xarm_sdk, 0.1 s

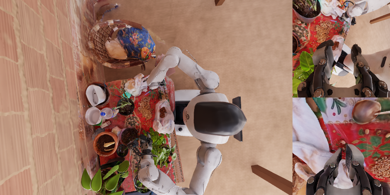R 362 -265 15, 0 0 -100, -19 98 0, 8. L 410 126 468, 8 -77 -63, -66 -52 55, 34. Camera 406 -52 1452, 1 -7 -100, -100 -2 0
right.set_servo_cartesian([362.3, -264.9, 15.3, 179.9, 0.0, -168.9])
right.set_gripper_position(56)
left.set_servo_cartesian([409.8, 126.4, 468.0, 138.9, -33.6, -26.2])
left.set_gripper_position(242)

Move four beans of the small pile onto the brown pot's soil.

right.set_servo_cartesian([364.2, -265.5, 38.3, 180.0, 0.2, -169.1])
right.set_gripper_position(0)
left.set_gripper_position(247)
